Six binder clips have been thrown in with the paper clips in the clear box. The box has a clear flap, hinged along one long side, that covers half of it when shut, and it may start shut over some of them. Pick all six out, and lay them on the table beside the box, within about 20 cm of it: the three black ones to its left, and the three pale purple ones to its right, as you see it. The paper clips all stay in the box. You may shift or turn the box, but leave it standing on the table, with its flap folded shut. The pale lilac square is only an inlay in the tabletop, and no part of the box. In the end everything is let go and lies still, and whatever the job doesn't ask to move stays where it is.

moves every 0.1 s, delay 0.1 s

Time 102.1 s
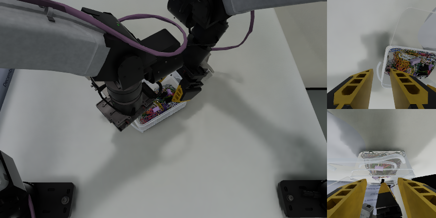C561 R499621329451581469557502418061 L478623314492599514572496570032

R513529499502499489500 L499499499500500499490
R514529500502499489500 L500498499500500499494
R515529500502499488500 L500498499501500499493
R516529500502499488500 L500497499
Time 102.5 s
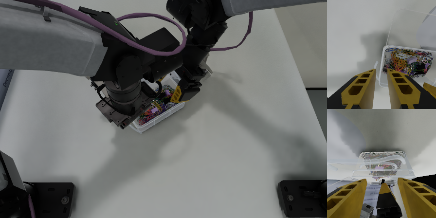C561 R498621329450581469557503418061 L479623314493599515572495569021

R516529500502500488500 L500497499501500499495
R517529500502500488500 L499498500
R517529500502500488500 L499499500500499500495
R517529500502500488500
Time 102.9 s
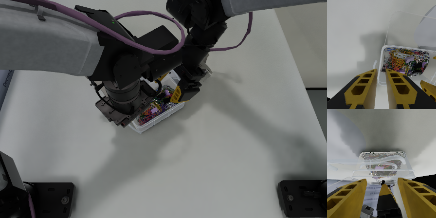C561 R498621329450581468557503418061 L479622314494599516572493569016

R517529500502500488500 L499500499500499500495
R517529501502500488500
R517529501502500487500 L498500499
R517529501502500487500 L498500499
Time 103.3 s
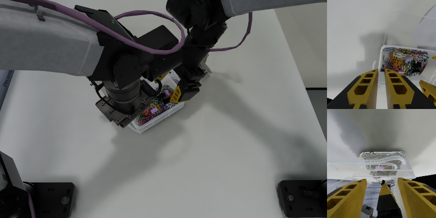C561 R498621329450580468557504418061 L479622314494599516572493569012

R517529501502500487500 L498500499
R517529501502500488500
R517529501502500488500
R518529501502500487500
R518529501502500487500
R518529501502500487500
R518529501502500487500
R518529501502500487500
R518529501502500487500
R518529501502500487500
R518529501502500488500
R517529501502500488500 L499499499
R517529501502500487500
R518529500502500487500 L499498500
R518529501502500487500 L500497500500500499500
R518529501502500487500 L500497500
R518529501502500487500 L500497499
R518529501502500487500 L501497500
R518529502502500487500 L501497500
R518529501502500487500 L502498501
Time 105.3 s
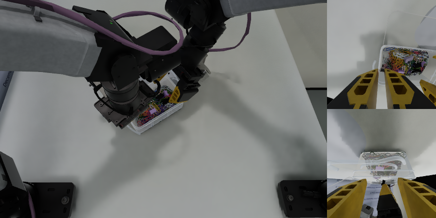C561 R497621329449580468558504418061 L478621313494599515572493569012

R518529501502500487500 L502498501
R518529501502500487500 L502498501
R519529501502500487500 L502498501
R519529501502500487500 L502498501
R519529501502500487500 L502498502
R519529501502500487500 L503499502
R519529502502500487500 L503502502
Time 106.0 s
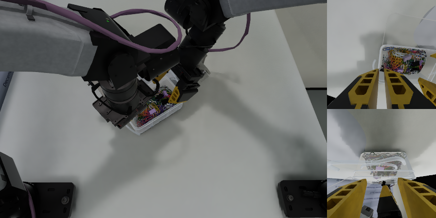C561 R497621328449580468558504419061 L478620313495599516572493569010

R519529501502500487500 L503503502
R519529501502500487500 L503503503
R519529501502500487500 L503503502
R519529501502500487500 L503503502
R519529501502500487500 L503503502
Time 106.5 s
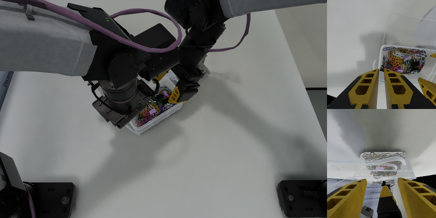C561 R497621328449580468558504419061 L478620313495599515572493569010

R519529501502500487500 L503502502
R519529501502500487500 L502501502
R519529501502500487500 L502500502
R519529501502500487500 L502500501
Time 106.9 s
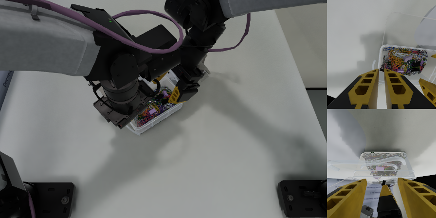C561 R497621328449580468558504419061 L478621313494599515572493569010

R519529501502500487500 L502500501
R519529501502500487500 L502500501
R519529501502500487500 L502500502
R519529501502500487500 L502500502
R519529501502500487500 L502500501
R519529501502500487500 L502500501
R519529501502500487500 L502500501
R519529501502500487500 L502500501
R519529501502500487500 L502500501
R519529501502500487500
R519529501502500487500
R519529501502500487500
R519529501502500487500
R519529501502500487500
R519529501502500487500
R519529501502500487500
R519529501502500487500
R519529501502500487500
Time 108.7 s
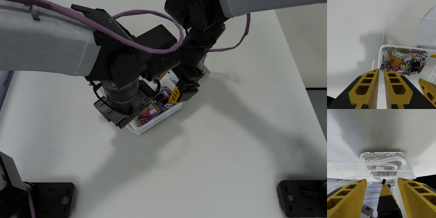C561 R497621328449580468558504419061 L479621313495599515572493569010

R519529501502500487500
R519529501502500487500
R519529501502500487500
R519529501502500487500 L501500499499500499533
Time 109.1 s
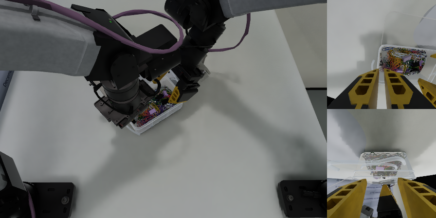C561 R497621328449580468558504419061 L479621314495599516572493569010

R519529501502500487500 L502500498498500499533
R519529501502500487500 L503500497498500498518
R519529501502500487500 L503500496
R519529501502500487500 L502503497497500500500
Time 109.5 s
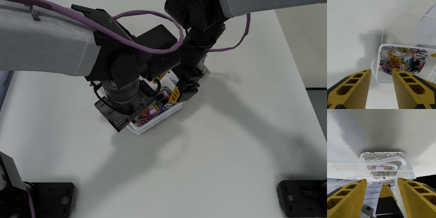C561 R497621328449580468558504419061 L479621313496599515572493569042

R519529501502500487500 L501507497497500501500
R519529501502500487500 L499512496496500503500
R519529501502500487500 L499515496495500504500
R519529501502500487500 L498515497495500504500
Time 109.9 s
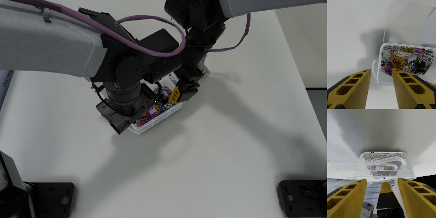C561 R497621328449580468558504419061 L479624312493599512572497570042

R519529501502500487500 L498515497496500504500
R519529501502500487500 L499511497497500503500
R519529501502500487500 L499509497497500503500
R519529501502500487500 L499505498
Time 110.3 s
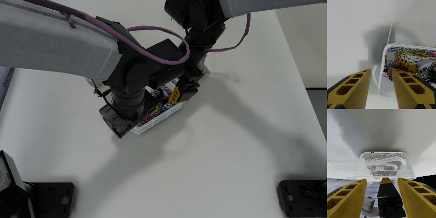C561 R497621328449580468558504419061 L478629311489599507572503570042

R519529501502500487500 L500502499
R519529501502500487500
R519529501502500487500
R519529501502500487500
R519529501502500487500
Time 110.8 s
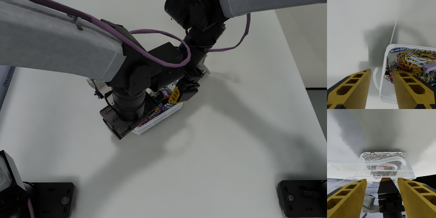C561 R497621328449580468558504419061 L478630311487599506572505569042

R519529501502500487500
R519529501502500487500
R519529501502500487500 L498499499
R519529501502500487500 L495499497499500502500
R519529501502500487500 L494499496498500503494
R519529501502500487500 L492499495498500504494
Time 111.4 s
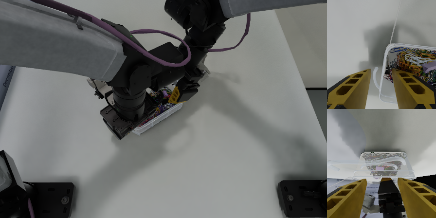C561 R497621328449580468558504419061 L477630311487599505572506569041

R519529501502500487500 L494499496499500503500
R519529501502500487500 L495499497
R519529501502500487500 L495499498
R519529501502500487500 L494499498
